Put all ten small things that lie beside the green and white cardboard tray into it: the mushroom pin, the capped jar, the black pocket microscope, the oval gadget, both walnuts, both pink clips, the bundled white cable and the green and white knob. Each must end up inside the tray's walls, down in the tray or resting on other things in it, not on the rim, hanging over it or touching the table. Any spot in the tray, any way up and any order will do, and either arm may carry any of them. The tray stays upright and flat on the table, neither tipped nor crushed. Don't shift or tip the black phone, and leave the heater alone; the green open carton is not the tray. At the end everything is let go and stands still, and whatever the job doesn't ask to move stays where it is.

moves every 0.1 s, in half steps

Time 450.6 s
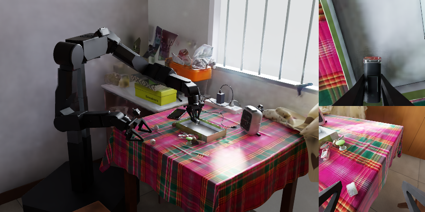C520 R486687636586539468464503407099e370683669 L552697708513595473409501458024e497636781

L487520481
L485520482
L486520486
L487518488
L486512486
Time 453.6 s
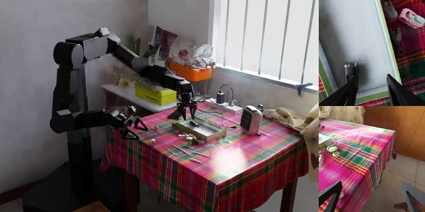C520 R481679625587538469465504407099e367680661 L541689696513595471407501463046e496639778

R488502455 L443500442494508500500
R492504465 L456498454494508500500
R491504463 L461498461496506499500
R486504456 L458502460
R481502441 L440506445498506501500
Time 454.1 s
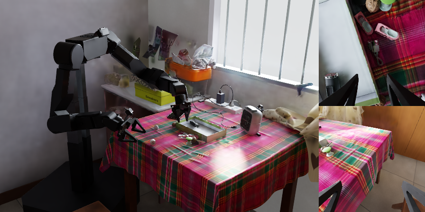C520 R479679617587538469465504406099e365679656 L531688685513594467406501466046e493643773

R486504454 L447504453496510501500e496504478
R494506477 L454502459496508501500e499500479
R499506492 L462500465499504498500
R500504494 L455496450497506497500
R500504494 L453496453496508499500
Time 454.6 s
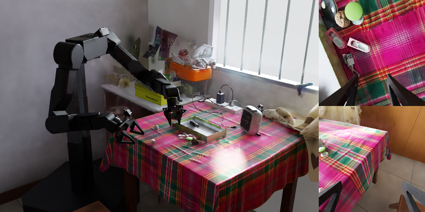C520 R477679614587539468464503407099e364678654 L520688673511593464404501471046e492644767

R500504494 L452502456496506501500
R500502494 L456508460498504501500
R500500494 L446506449498506501500
R501498496 L453504457498506501500
L454502459496506501500
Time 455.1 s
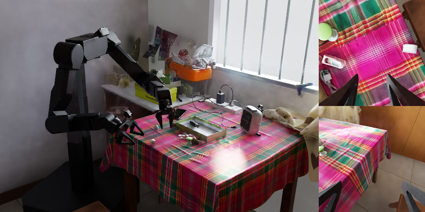C520 R477680613586539468464503407099e364677653 L509688663510592461403500475046e488647758

L456506460497504499500e494498470
L454508459e493496469
L450502454498508501500
L458496453496506499500
L459506457
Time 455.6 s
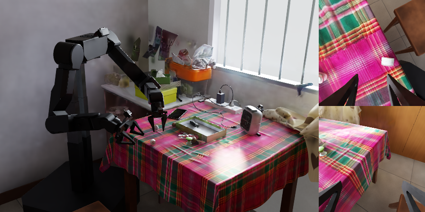C520 R477680613586539468464503407099e364677653 L498688652510590458402501479046e486647751

L460514459498504501500
L466534470
L478548485503502501500
L490544497e496498489
L499540504e502496495
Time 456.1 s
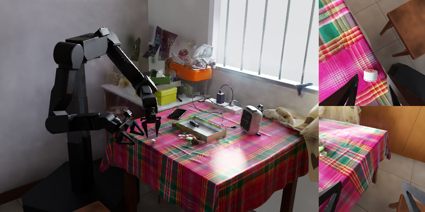C520 R477680613586539468464503407099e364677653 L491693645508589456402500483046e483648745

L506532506
L513528506
L510526505
L508526504
L503526503
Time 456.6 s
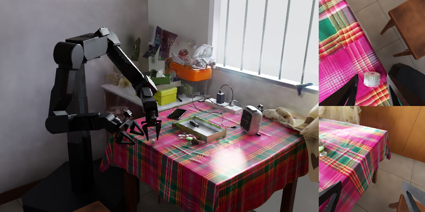C520 R477680613586539468464503407099e364677653 L492698645509589456402501482046e483648745

L501526504
L500528506
L500524506
L500518506e506492498
L501512504e506492498
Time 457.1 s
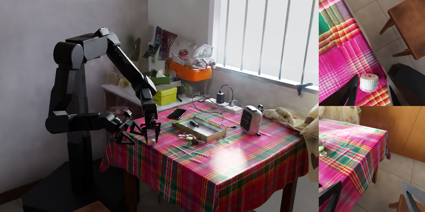C520 R477680613586539468464503407099e364677653 L490701645507590456402499482046e482648744

L508506506
L518498504
L518498504
L516498503
L511498502
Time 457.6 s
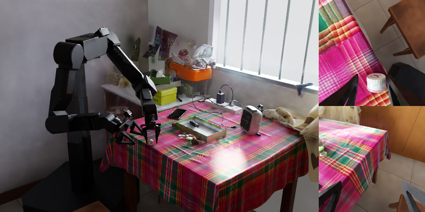C520 R477680613586539468464503407099e364677653 L491702646508590457402500482046e482648744

L505500502
hold
hold
L500500500500500500460
L500500500500500500460
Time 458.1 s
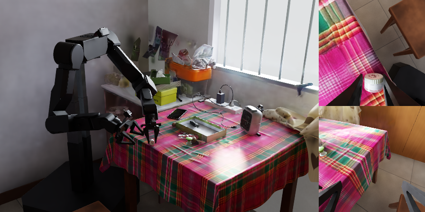C520 R477680613586539468464503407099e364677653 L491702646508590457402500482029e483647744

L500500500500500500468
L501500502500500500474
L500500500500500500474
L502500499500500500474
L503470503500498500490
L506440504500494500490
L535420519496486499490
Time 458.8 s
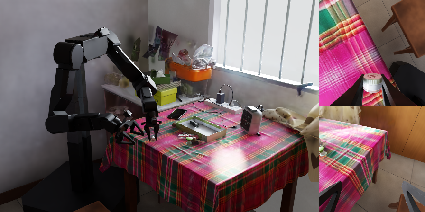C520 R477680613586539468464503407099e364677653 L493697647510591460402501478027e484647745

L562418537493480498490
L576452551496480499490
L569482552496484499490
L559494547498484501490
L534492528498490501490
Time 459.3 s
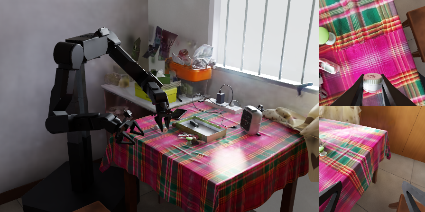C520 R477680613586539468464503407099e364677653 L509690658517590461407501463027e489644755

L538492529498490501490
L546490533496488501490
L566490547497484499490
L552494539499488498490
L548494534497488499490
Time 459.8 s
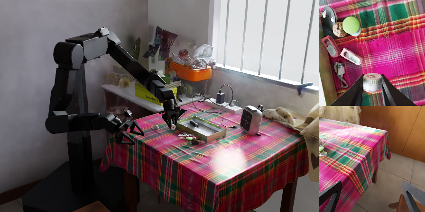C520 R477680613586539468464503407099e364677653 L519689666520590462411501455027e491644761

L551496535498486501490
L567498550501482502490
L556500544500484500490
L553500542500486500490
L552500539500486500490
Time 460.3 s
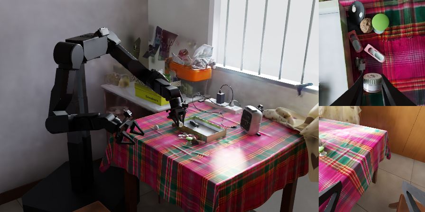C520 R477680613586539468464503407099e364677653 L530689674524590464416501446027e493642766

L567500550500482500490
L555498542500486500490
L553500542500486500490
L555498540498486501490
L553498542500486500490
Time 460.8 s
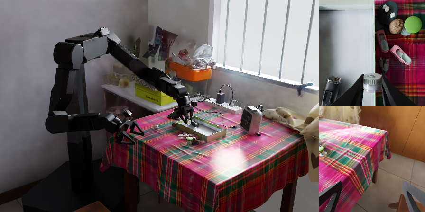C520 R477680613586539468464503407099e364677653 L542689683528590466422500437027e495640769

L560498549500484500490e504498516
L557500546500484500490e502498512
L554508544499482503490
L550514544501484502490
L550518544500486500490
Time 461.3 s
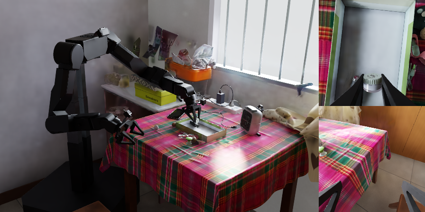C520 R477680613586539468464503407099e364677653 L554690691532590469430500429027e495639771

L543520538500488500490
L529520528501490502490
L517522517501492502490
L508522506
L503522501
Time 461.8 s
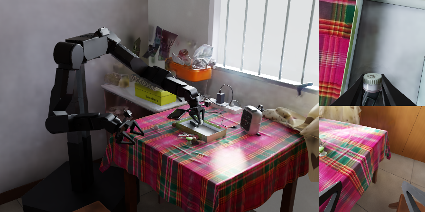C520 R477680613586539468464503407099e364677653 L560695697534590472434501425027e496638771

L498520494
L494518489499498503490
L492520490
L492520490
L492522494
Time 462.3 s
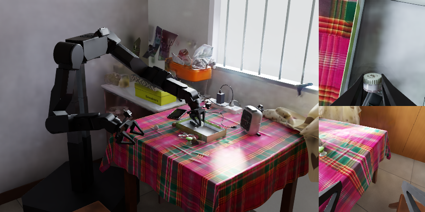C520 R477680613586539468464503407099e364677653 L560698697534590472435501424027e496639770

L492518494
L489512493
L488510490
L490508489
L488508490
L488508490
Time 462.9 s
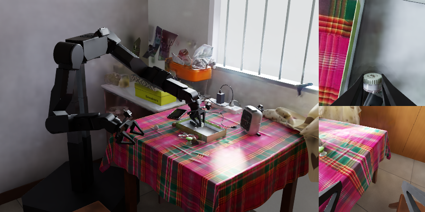C520 R477680613586539468464503407099e364677653 L560699697534590473435501424027e495639769

L491508493
L492508494
L494508500
L496506501
hold
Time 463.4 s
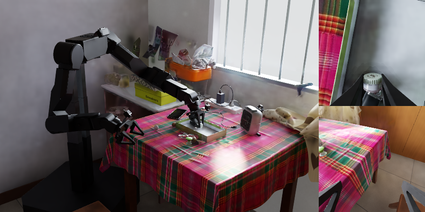C520 R477680613586539468464503407099e364677653 L559700696533590472435500424027e495639769

hold
hold
L502498499499498498514
L503498501499498498512
L499498498500500500511
hold
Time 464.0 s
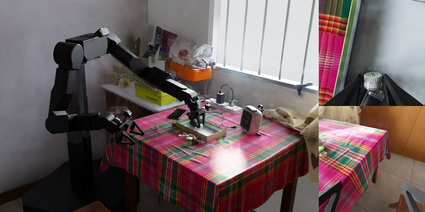C520 R477680613586539468464503407099e364677653 L560700696534590472436500423037e495639769

hold
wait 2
L497470497499500498500
L494442494499500496500
L478432474496502489500
L469446473497498486500
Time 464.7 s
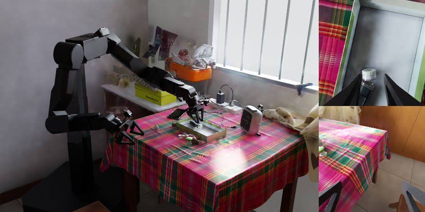C520 R477680613586539468464503407099e364677653 L557691693538589473437502422037e495640770

L458470472497500491500
L452490466497502492500
L451496464499502492500
L443500454499504492500
L439500448499504492500
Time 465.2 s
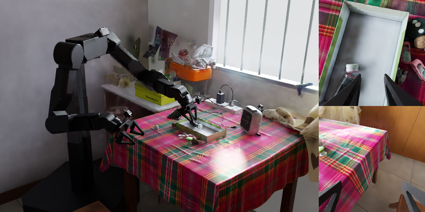C520 R477680613586539468464503407099e364677653 L547687686545585472440506420037e492645768

L446502456500502494500
L453502464499504496500
L465502474499504496500e482520485
L474506482501502496500e483520487
L474512482
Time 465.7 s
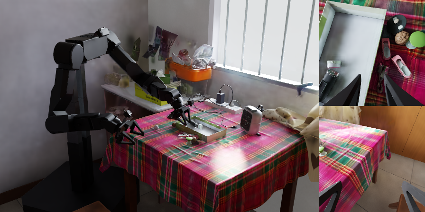C520 R477680613586539468464503407099e364677653 L539689679548583471439508421037e488649764

L482508485
L488504490499500496500
L486508490
L481510490
L483508487501500497500
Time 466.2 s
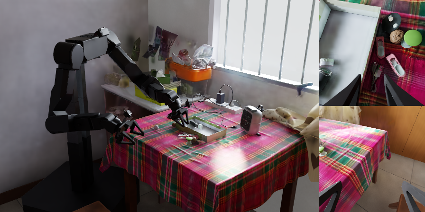C520 R477680613586539468464503407099e364677653 L536690677549582471441508420037e486651762

L488504490
L489506493
L493506498
L496506499
L496506499
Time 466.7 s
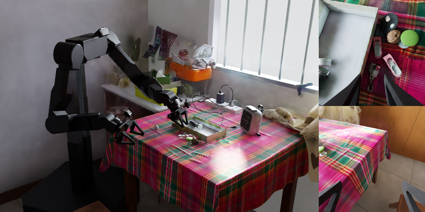C520 R477680613586539468464503407099e364677653 L535690676550582471441508420037e485651761

L496504501
hold
hold
hold
hold
L500516500
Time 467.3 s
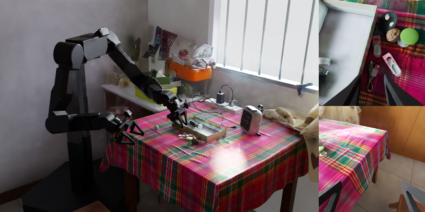C520 R477680613586539468464503407099e364677653 L535690675550581471440509420037e485652761

L500532500
L498536501
L497538503
L500530500
L497528499
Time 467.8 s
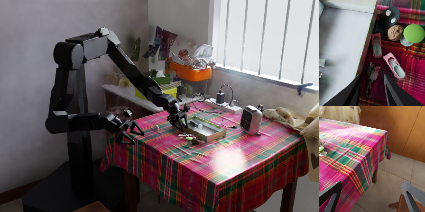C520 R477680613586539468464503407099e364677653 L535696675551581471440509420037e484653761

L496530501
L496528501
L498524501
L497524499
L497522499
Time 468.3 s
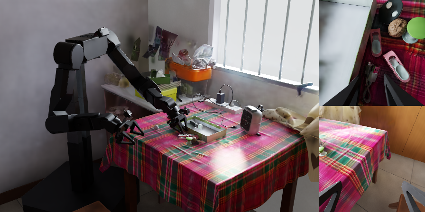C520 R477680613586539468464503407099e364677653 L535700675551581471440509420037e483654760

L498518501
L499512503
L500508500
L500506500
L500508500
L500506500
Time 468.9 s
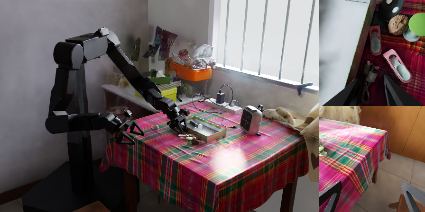C520 R477680613586539468464503407099e364677653 L535701675551581471440509420037e482654759

hold
hold
hold
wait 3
L500500500500500500463
L500500500500500500463
